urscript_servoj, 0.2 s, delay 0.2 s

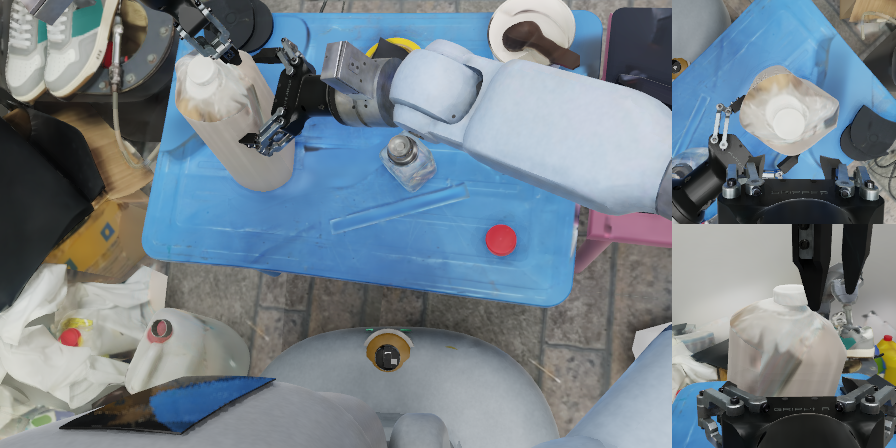R joints -1 50 -61 93 56 1 -18, 463 123 604, 20 92 -34, 98 -21 0, 102. L joints -78 -83 126 -92 56 -46 -22, 489 99 705, 3 -2 -100, 78 63 1, 61. Camera 143 -212 1333, 19 26 -95, 1 -96 -26
servoj([-0.0164, 0.8772, -1.0666, 1.6253, 0.9847, 0.0242, -0.3060]) # right
rq_move(2) # right
servoj([-1.3656, -1.4470, 2.2000, -1.5987, 0.9754, -0.8095, -0.3808]) # left
rq_move(105) # left

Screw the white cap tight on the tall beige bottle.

servoj([-0.0140, 0.8726, -1.0671, 1.6225, 0.9843, 0.0194, -0.3021]) # right
rq_move(1) # right
servoj([-1.3717, -1.4604, 2.2093, -1.5966, 0.9694, -0.8014, -0.3855]) # left
rq_move(102) # left
